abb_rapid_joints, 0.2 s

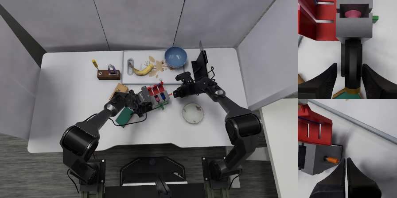R joints 12 113 -68 42 41 -46, 382 -126 71, 16 51 -84, 48 -79 -39, 0. L joints -30 109 -65 -21 36 53, 317 59 72, 14 -32 -94, -93 -36 -1, 41. Camera 59 30 998, 30 -1 -95, -2 -100 0
T_ROB_R: MoveAbsJ [12.2,113.3,-67.8,42.2,40.8,-45.8], vmax, fine, tool0;
T_ROB_R: g_MoveTo 0.0;
T_ROB_L: MoveAbsJ [-29.6,109.0,-64.7,-21.2,35.8,53.3], vmax, fine, tool0;
T_ROB_L: g_MoveTo 40.5;

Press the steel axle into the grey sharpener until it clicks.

T_ROB_R: MoveAbsJ [13.3,113.3,-67.8,42.1,40.4,-45.1], vmax, fine, tool0;
T_ROB_L: MoveAbsJ [-29.7,109.2,-64.7,-21.4,36.2,53.2], vmax, fine, tool0;
T_ROB_L: g_MoveTo 0.0;
